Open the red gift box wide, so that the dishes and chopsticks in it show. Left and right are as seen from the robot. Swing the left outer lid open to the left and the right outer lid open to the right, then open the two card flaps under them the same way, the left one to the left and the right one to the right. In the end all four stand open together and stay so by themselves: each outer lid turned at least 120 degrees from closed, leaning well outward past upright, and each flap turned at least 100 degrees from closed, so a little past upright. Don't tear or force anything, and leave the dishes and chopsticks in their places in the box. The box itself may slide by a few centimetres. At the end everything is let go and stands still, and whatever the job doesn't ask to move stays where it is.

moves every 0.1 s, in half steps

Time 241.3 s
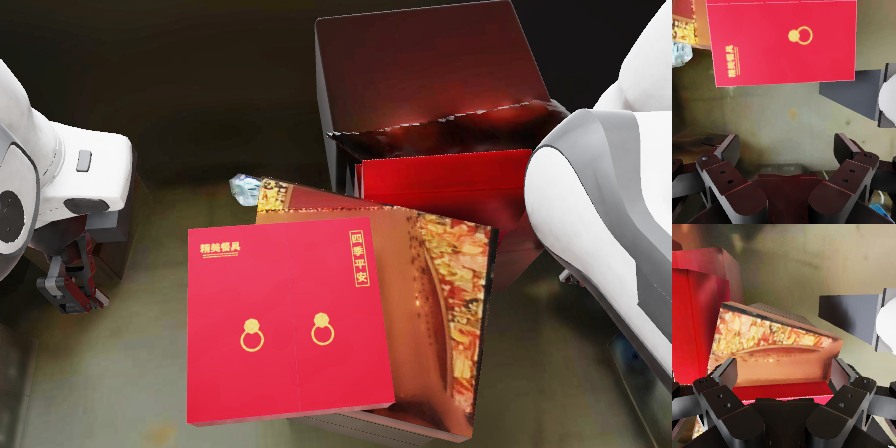C564 R563637316500600497507497400085e569551199 L437638307501600498508497400085e446550192

L512512516493488507492
L524524531486474514492
L534536545479462521485
L539546558472458525492
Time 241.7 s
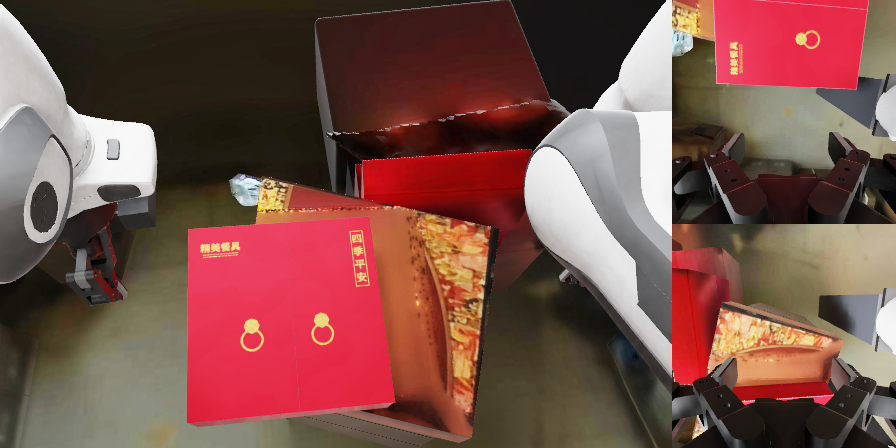C564 R563637316500600497507497400085e569551199 L439639308498600495518496402076e447549195

L536550565469456524485
L529552566467456524492
L527550566466456526485
L528548564466456526492
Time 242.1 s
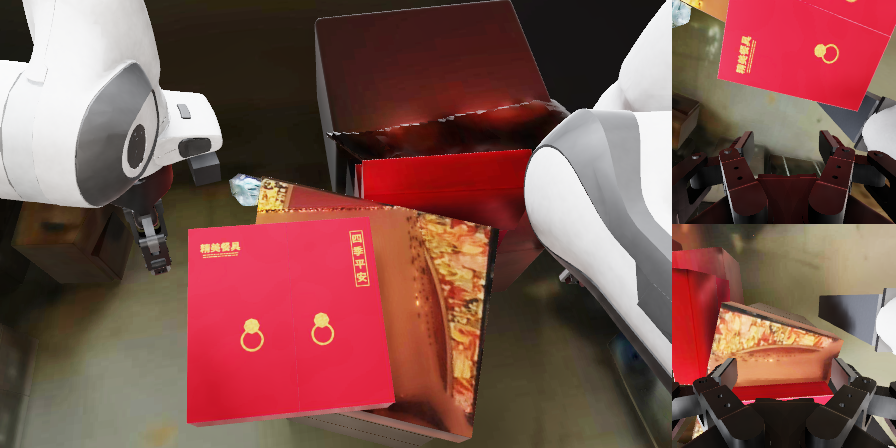C564 R563637316500600497507497400085e569551199 L447646317488597480543487411056e448543217

L530546565466456526486
L532544565469454524492
L534544565469454524485
L534544565470454526492
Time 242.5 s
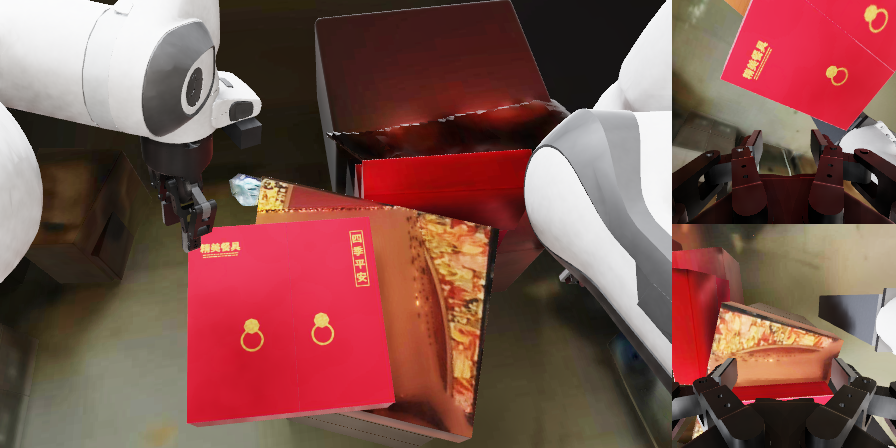C564 R563637316500600497507497400085e569551199 L452652325484592464564481425041e447544240

L534544565468456526484
L536544563470456526492
L538546566470456526485
L540546566470456526492
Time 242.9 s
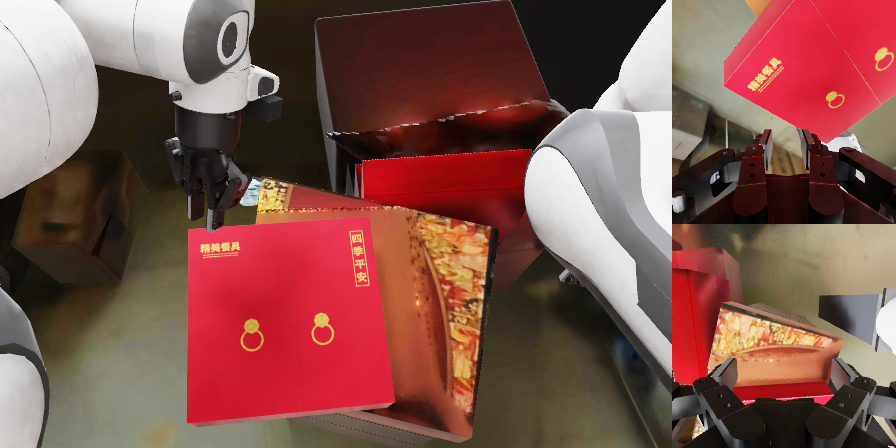C564 R563637316500600497507497400085e569551199 L458657332484584448581481445024e445550261

L540546564470458526486
L540546566470458526492
L540546566470456526486
L542546566470456526492
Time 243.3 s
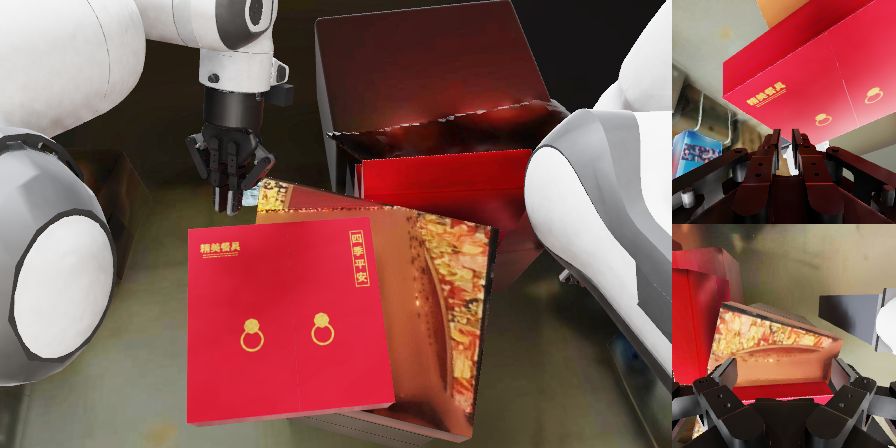C564 R563637316500600497507497400085e569551199 L463663340487575435593486465008e445562279

L544550562471454524488
L547554559471454524494
L540562548471456522500
L533562539473460519500
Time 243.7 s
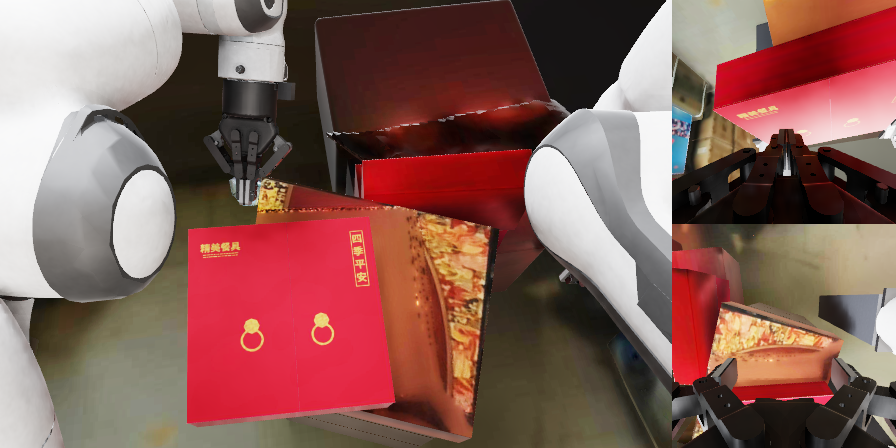C564 R563637316500600497507497400085e569551199 L468671347493564424599495487001e447577293

L526558530478466515500
L519540523484476512500
L516530518487480510499
L516520514489482509499
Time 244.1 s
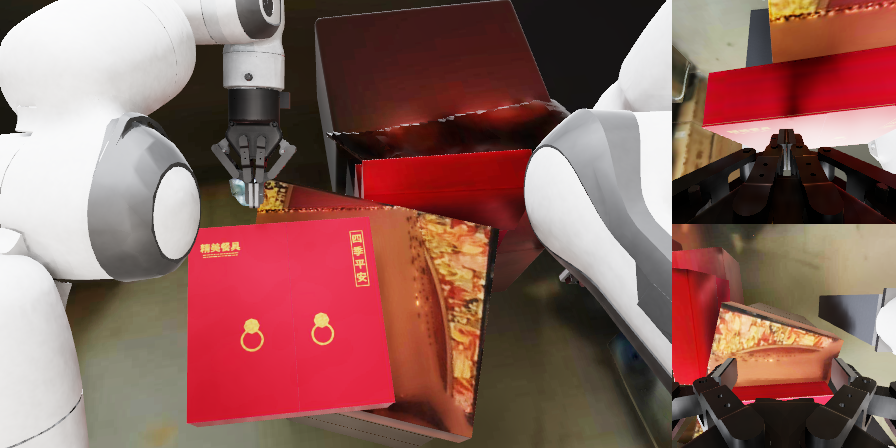C564 R563637316500600497507497400085e569551199 L470678349499558419600500499001e447589300

L518518513491482509499
L517520510491484507499
L515520510491486507499
L515522508489486507499
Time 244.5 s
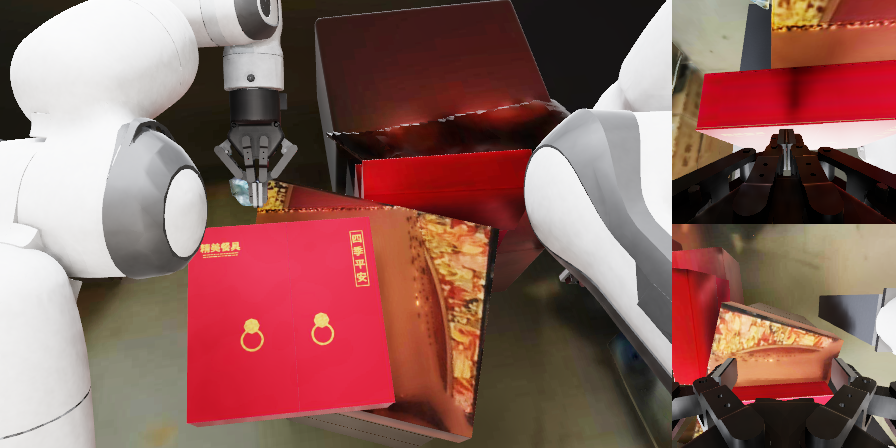C564 R563637316500600497507497400085e569551199 L471680351502556417600504505001e448593302

L515522508489486507499
L515522508491488507499
L513516506491490505499
L511510506494492503499
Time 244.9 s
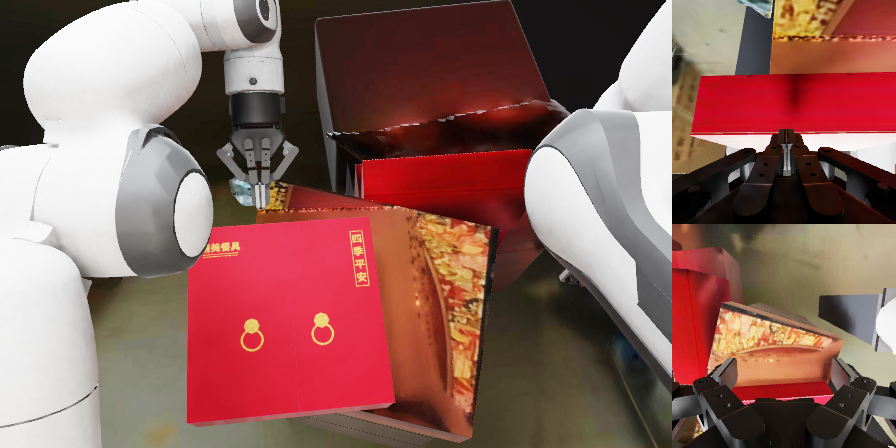C564 R563637316500600497507497400085e569551199 L471682351504554416599506509001e448597303

L512504504496494501499
L510502503496496501499
L510500501
L510502501496496501499
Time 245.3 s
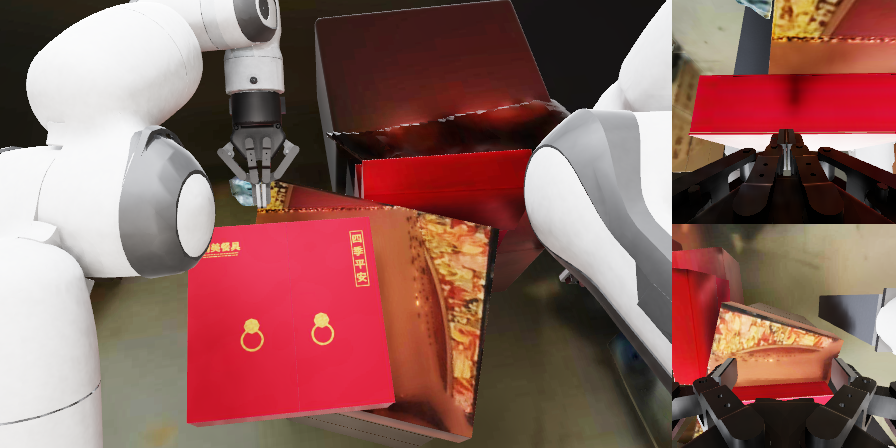C564 R563637316500600497507497400085e569551199 L472682352505554416599507510001e448598304

L508504501
L506506501
L502504500
hold
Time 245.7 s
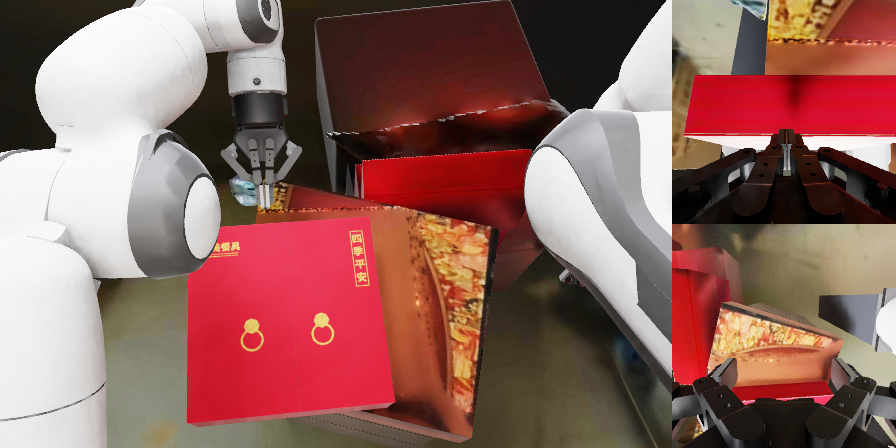C564 R563637316500600497507497400085e569551199 L473683352506553415599507511001e449600304

hold
hold
hold
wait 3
R478512511495490507493 L499510492
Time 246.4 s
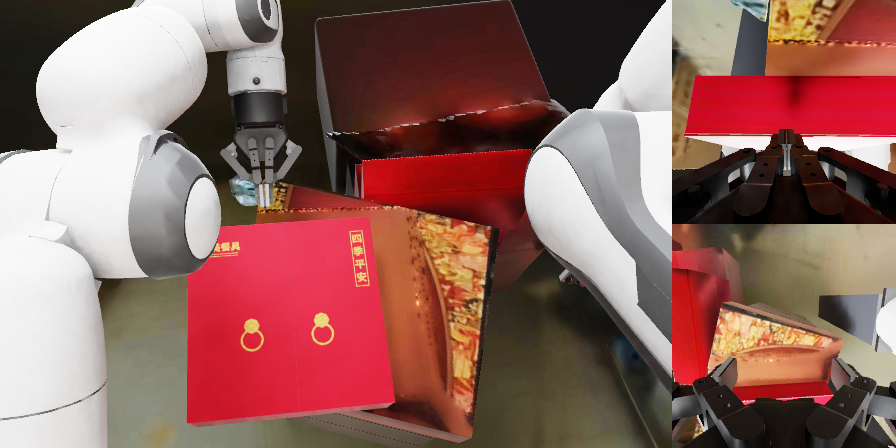C564 R563637316500600497507497400085e570550199 L473683352506553415599507511001e449600304

R457522522488480513493 L500522486500500498499
R437534536483470520487 L500534482
R425542546479466523493 L499546478501502496499
R422548554474464525486 L499544476
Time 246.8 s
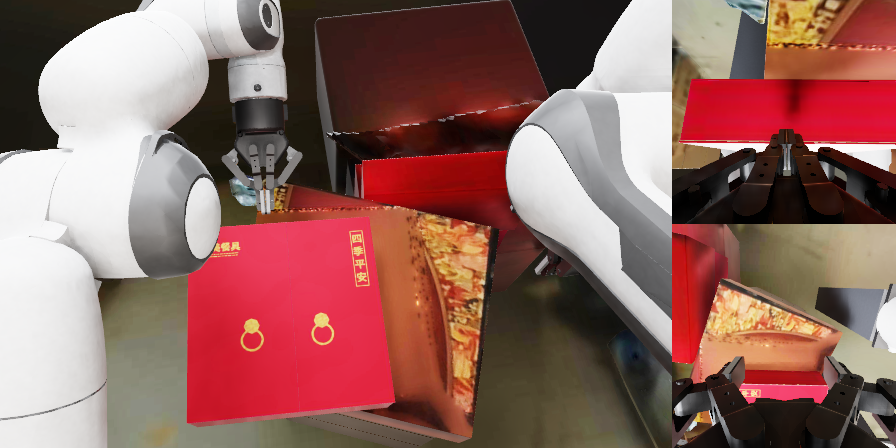C564 R555640318493599492521494402072e571548206 L473686350506552415599508511001e449600304

R422550556474464525492 L499538476
R424550558474464525486 L499526478
R424548556475466523493 L499516480
R424546554475466523487 L498502482503502494499
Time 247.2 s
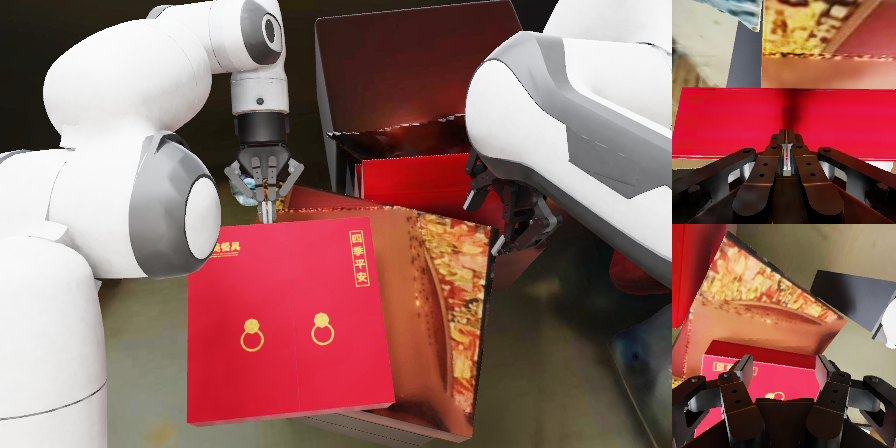C564 R544646324485597480539487409058e571543225 L473690348506551414599508511001e449600304

R424544552474464525493 L498494482505502495499
R423542548474464525486 L498482484505502495499
R425542548472464525493 L498476484504502497499
R425542548472464525486 L500468482504502497499
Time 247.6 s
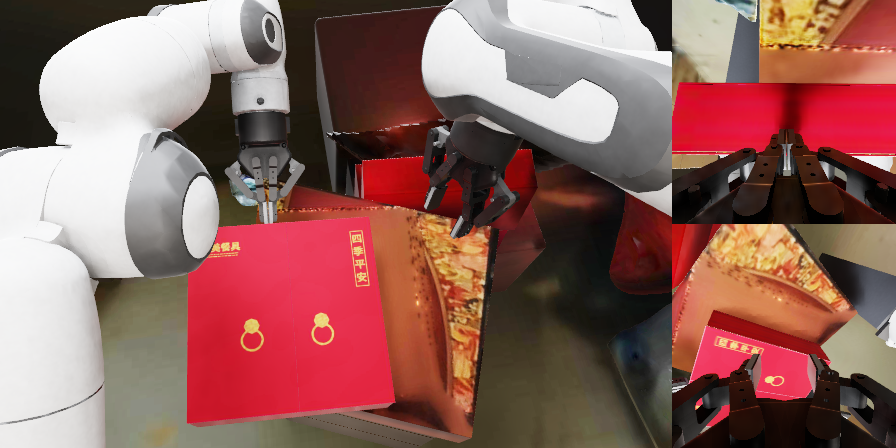C564 R533652330480592468556484419044e567543243 L474688347506551414599507512001e448598304

R425542548474464525493 L501464480
R425542550474464525486 L499456478
R423542548475464523493 L495448475
R423542548475464523486 L488434472
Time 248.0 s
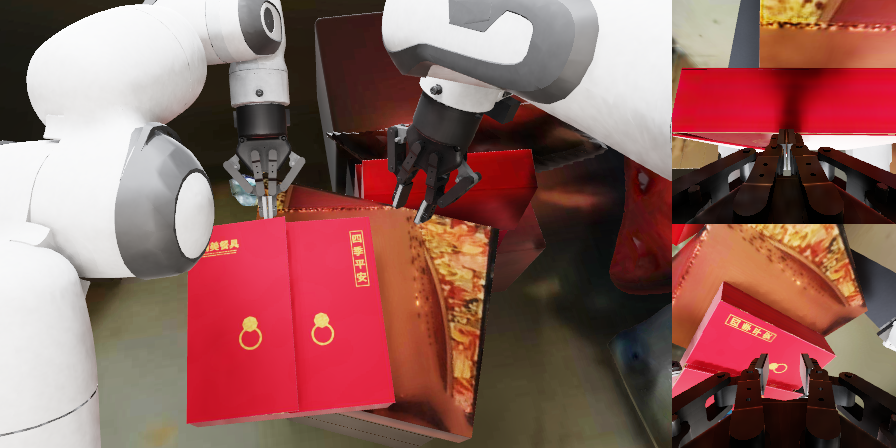C564 R523657336477586455571483432030e561547260 L474683347506552415599507512001e448593302

R421542548474464525493 L480422469
R421542548474464525486 L464410467
R425542546477466523493 L452406463
R440534538481474520493 L456426466
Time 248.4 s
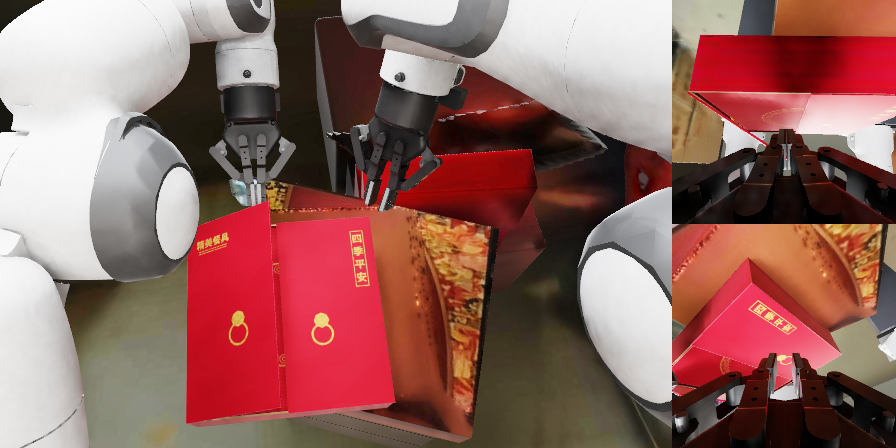C564 R513663342478579443583484446016e556555276 L470671346506553415599508512001e447586299

R445530537481476518493 L444434464499502494499
R447526533481476518493 L436440463499504494499
R449522532481476518494 L432446463499504494499
R445526533481476520493 L420450463499506496499
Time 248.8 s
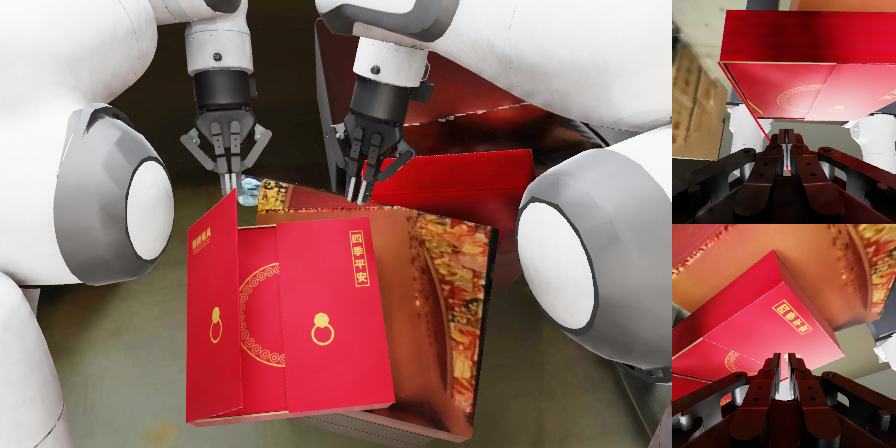C564 R507666345480573435590486458009e552563286 L463662344508552415599507514001e444580295

R445528535481476520493 L410456462501506496499
R447530535481478520493 L406462463500508498499
R445536531481476520500 L396474462500510498499
R444542529481476520500 L392484461500510500499
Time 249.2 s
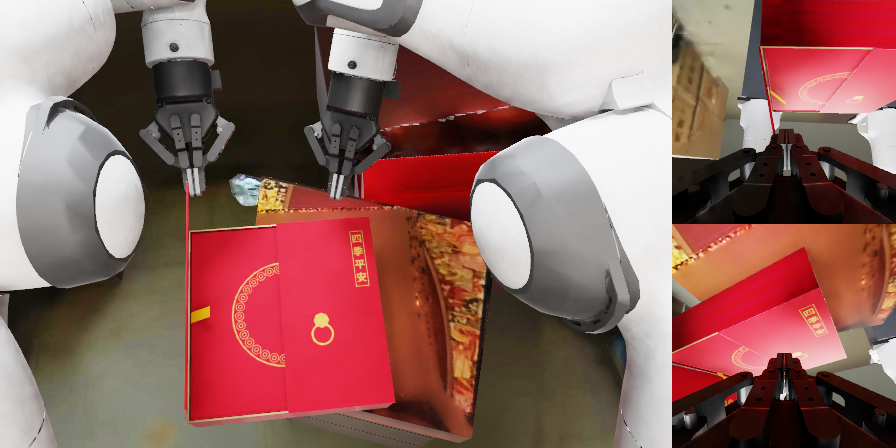C564 R499670349483567428595491469002e549573295 L451657343510553416599506515001e440576292

R448544523481476520500 L400492462498510500499
R449548519481476520498 L404502465498510498499
R453550518483476518498 L412510466498510498499
R457548516486476516498 L422514467498510498499
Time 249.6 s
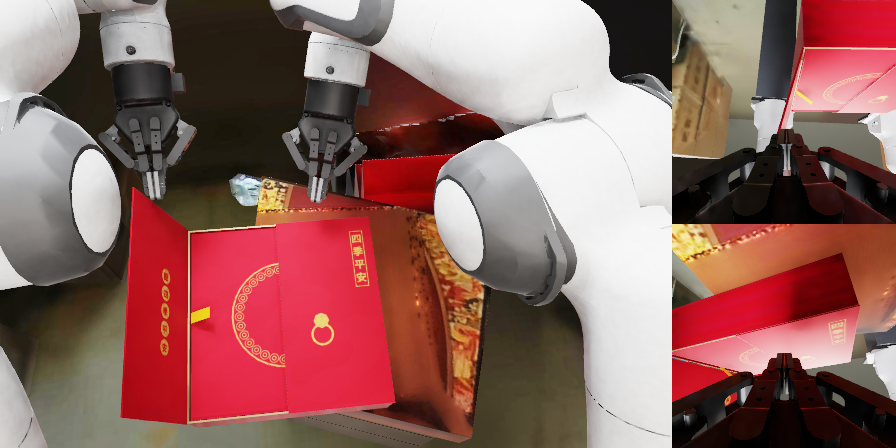C564 R492675350486560421598497480002e545586303 L438657341510552415599506515001e437575291

R468538514488482513498 L439514470500510500499
R474534513490482511498 L451514475500510500499
R478530511493482509498 L462514481502512500499
R482526512493484507498 L466514483504512499499
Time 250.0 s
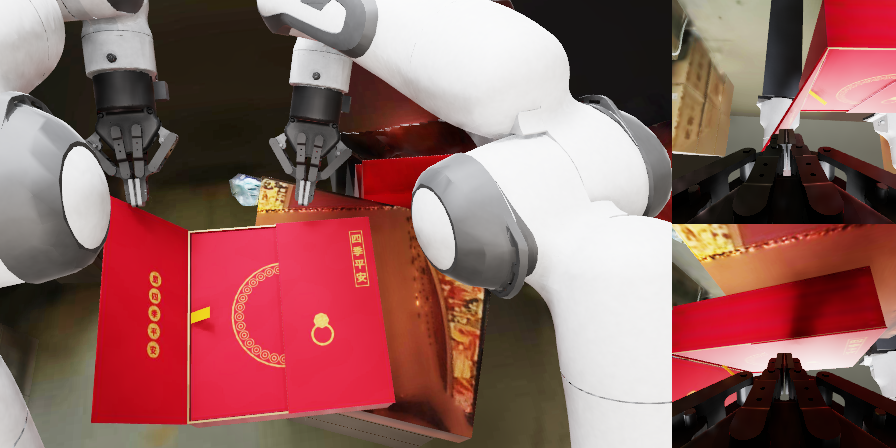C564 R487679351487555418599502486002e543597307 L433658339510551414599506515001e435575291

R485526510495484505498 L468514486504512499499
R489526509495486505498 L467514488504510499499
R491526507495486505498 L467516488504510499499
R491526507495486505498 L467516488504510499499
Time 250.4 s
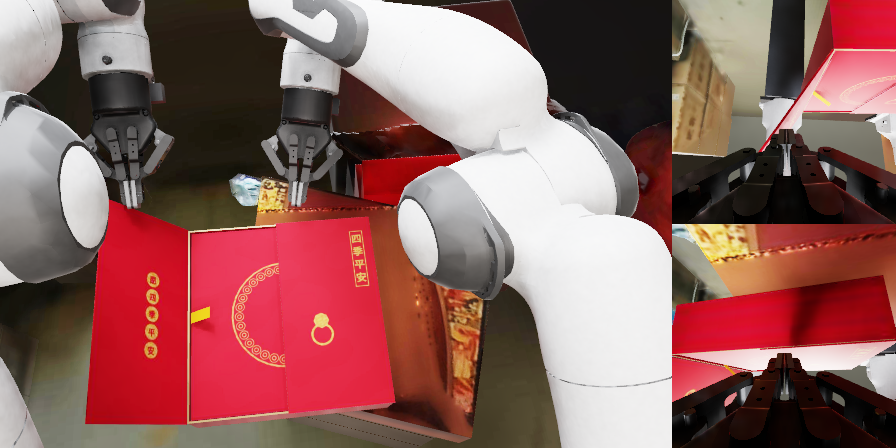C564 R484681352489553416599504490002e541605309 L432659338510551414599506515001e435575291

R491526507495486505498 L467516488504510499499
R495524505497488504498 L471516488504510499499
R497520506500490502498 L475514489504510499499
R501516504500492500498 L479512489504510499499
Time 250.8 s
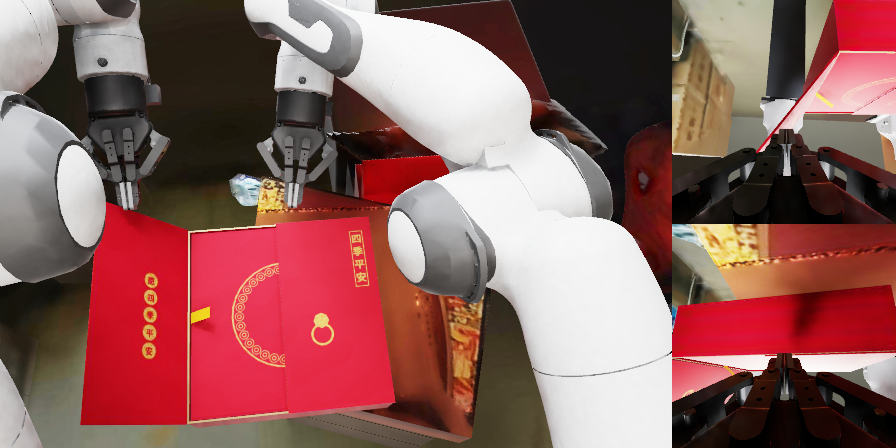C564 R483683352491551415600506492002e539612310 L430659338510551415599506515001e434575291

R506510503500494500498 L479512489504510501499
R506508501 L479512489504510501499
R506508499 L485508490502508498499
R504508499 L491502491502506498499
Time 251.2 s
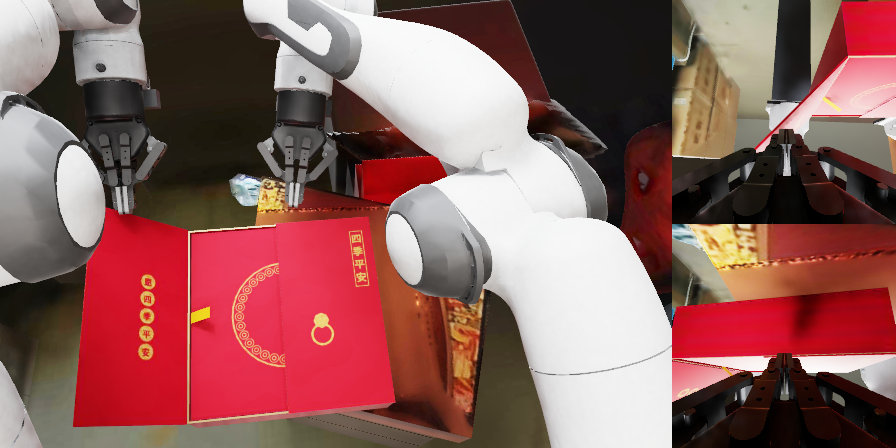C564 R483684352492552415600505494002e539614310 L428661338507552415599506512001e434575291

R502508498 L497496494
R500506500 L501494496
L502494498
hold
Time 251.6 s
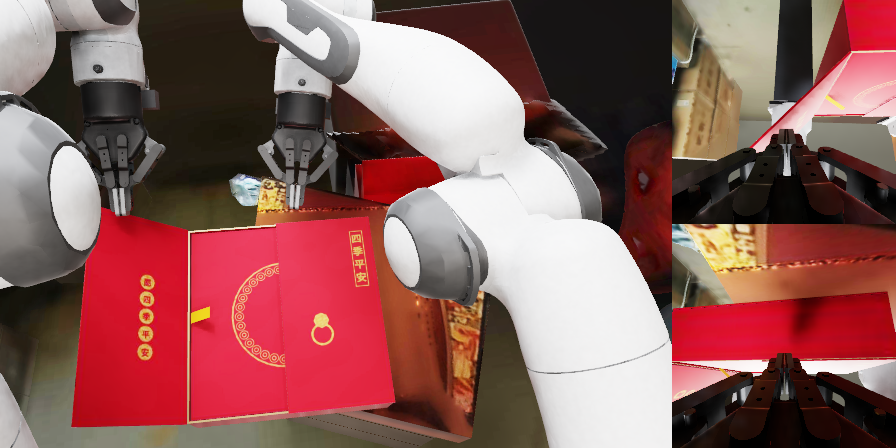C564 R483685352493551414600506495002e539616310 L428660337506553415599505511001e434573290

hold
L500504502
L500504502
L500504502
L499504504
L499504504
L501504504
R501510496 L512496504508498499499
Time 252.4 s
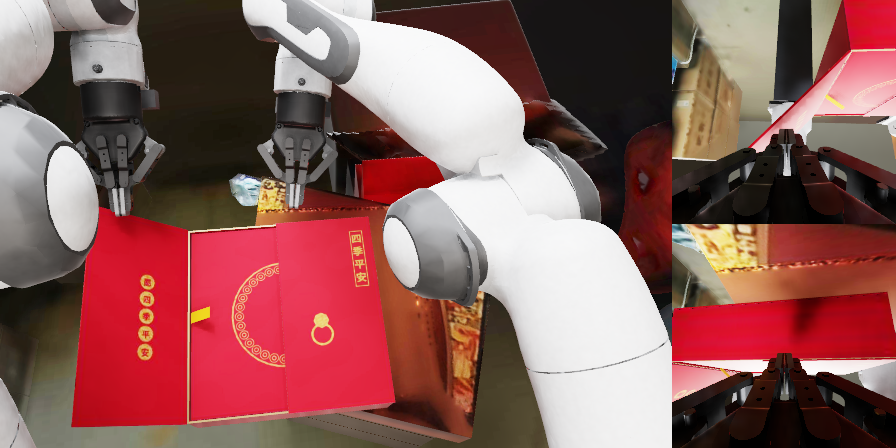C564 R483685353493551415600506495002e538616310 L428660337506553415599505511001e434573289

R499520492 L524488503517496496499
R497532490498498498498 L534476499523496495540
R496540487 L543464492525494491540
R496540485e496494497 L550456487528492490540
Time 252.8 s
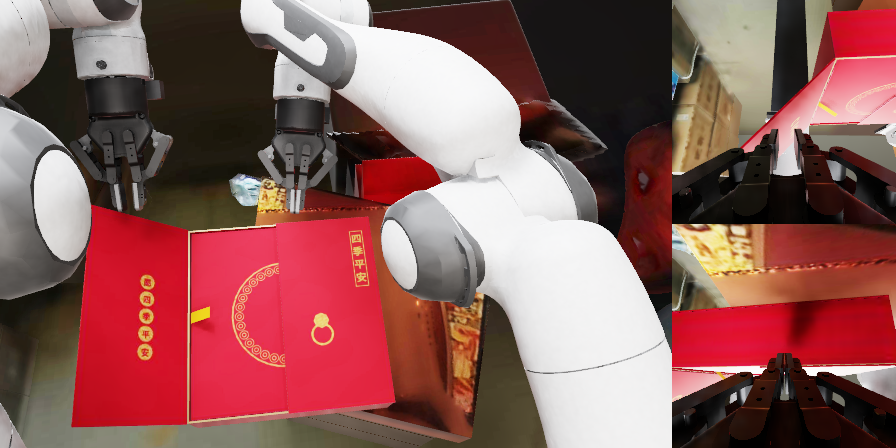C564 R483687351495550414600505496002e538617310 L431660339506561421599503510021e435568286

R496534485 L551454483530490490540
R500524486 L551458483530490488540
R502514486 L549460480530490488540
R504500486 L551472481530490488534
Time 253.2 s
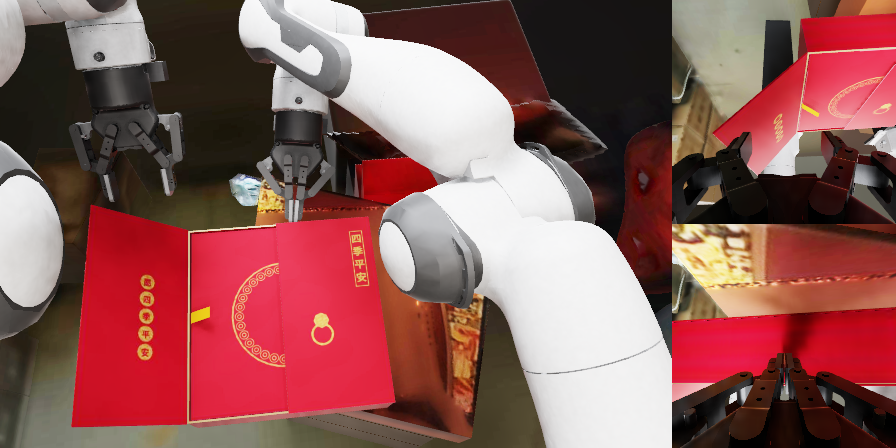C564 R483692349495550413600505497002e538617310 L437654339510572431599498512069e437560276

R506488487 L553480481530490488522
R506478489 L557492481528490486510
R506472489 L559502482528490486500
R506466487 L561506484528490486500
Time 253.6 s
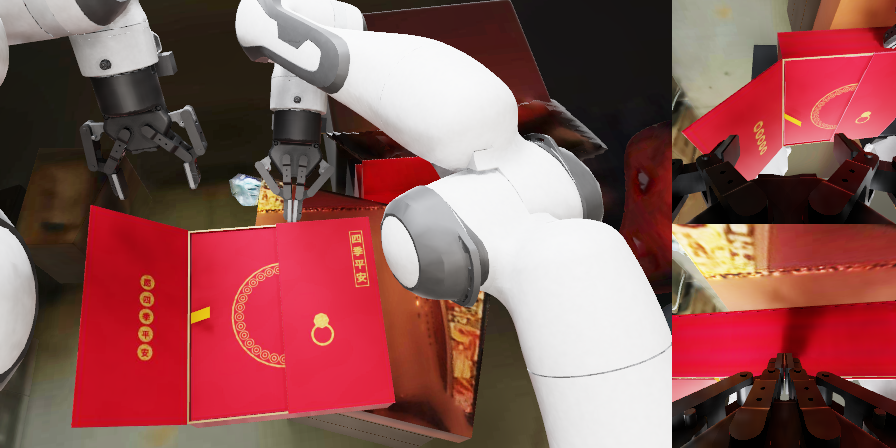C564 R482689348495551414600505497002e538613309 L444654338515581443599492514085e439553267

R506462485 L560508486528492486500
R510454483 L558508486528492486500
R514448484500500498498 L558506486530492486500
R524436485500496498498 L558504486530492486500
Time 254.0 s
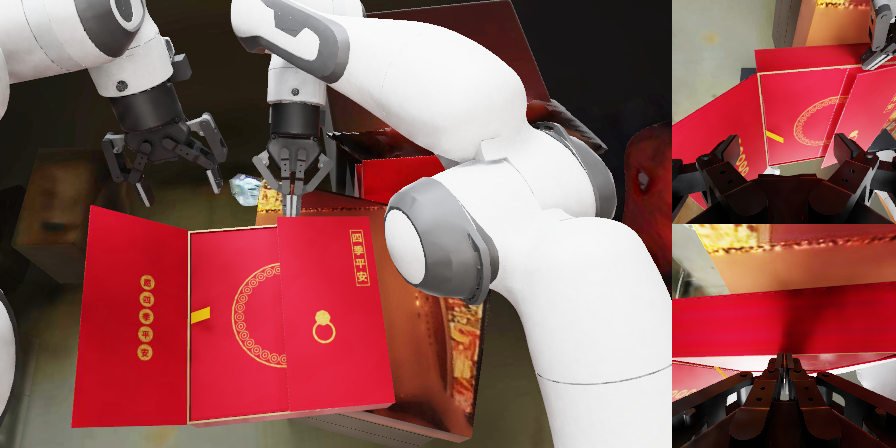C564 R483683347496552414600505498002e538607308 L451657339519587455598486515085e440549259

R534426484500494498498 L558504486530492486500
R550418485500492498498 L558502486530492488500
R562414486498490500498 L556502485528492488500
R556432485498492500498 L546498486522494489500
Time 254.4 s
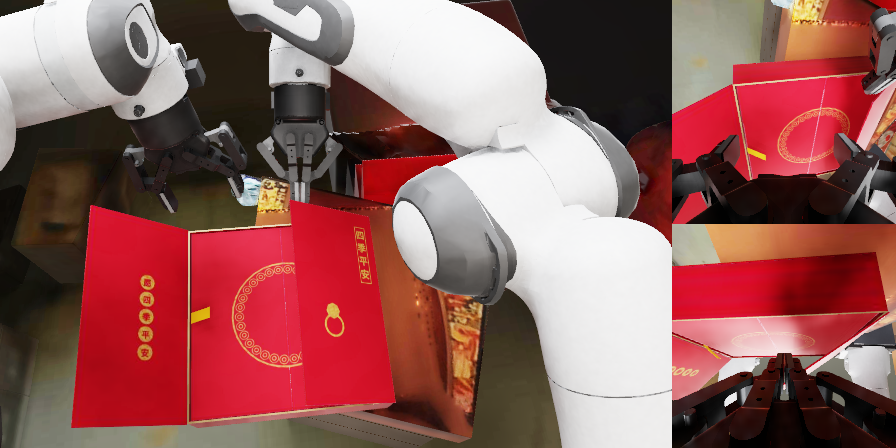C564 R487672347501552415600504504002e539600307 L458659338523592468597480514085e443546252

R566440489498494500498 L542498487520494489500
R576446490498494500498 L542498491520494489500
R578452488498494500498 L541498493520494489500
R588458490498494500498 L543498492522494489500
